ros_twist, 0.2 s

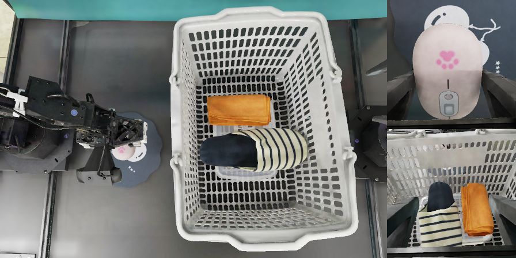R 0 -251 391, 0 93 -36, 100 0 0, 63. L -18 209 99, -2 -6 -100, -4 100 -6, 58. Camera -157 0 799, 24 5 -97, 3 -100 -4

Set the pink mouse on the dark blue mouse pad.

right_twist: {linear: {x: 0.000, y: 0.000, z: 0.000}, angular: {x: 0.00, y: 0.00, z: 0.00}}
right_gripper: {position: 0.063}
left_twist: {linear: {x: 0.002, y: 0.004, z: -0.021}, angular: {x: 0.00, y: -0.01, z: -0.09}}
left_gripper: {position: 0.016}
